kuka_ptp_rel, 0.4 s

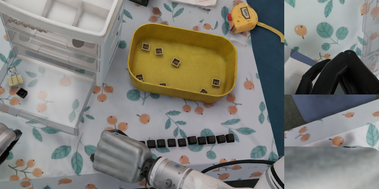R joints 44 -101 -13 -98 -74 60 -81, 243 -52 6, 15 -2 -99, 27 96 2, 24, tips -11 98 112, -27 120 138, -27 80 81, -39 88 64, -56 85 55. L joints -21 -91 11 -92 91 73 41, 258 165 33, 5 -36 -93, 78 -57 26, 0, tips 1 100 104, 23 107 135, 24 80 83, 37 88 66, 53 88 56. Camera 2 9 866, 41 -13 -90, -7 -99 11

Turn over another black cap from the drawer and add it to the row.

R: PTP_REL {A1 6.92, A2 6.69, A3 0.87, A4 3.63, A5 -7.62, A6 -8.71, A7 30.64}
R: GRIP(32.0)
